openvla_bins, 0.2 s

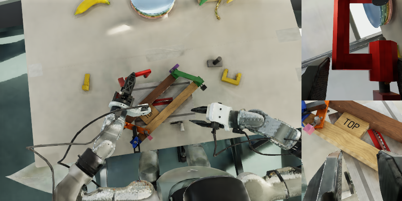R 132 48 625, -84 -5 54, 19 -96 20, 26. L -63 -64 642, 26 -89 38, -33 29 90, 50. Camera 833, 0 -16 -99

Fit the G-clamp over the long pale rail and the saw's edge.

128 128 128 128 128 128 87 146 131 121 140 116 151 25
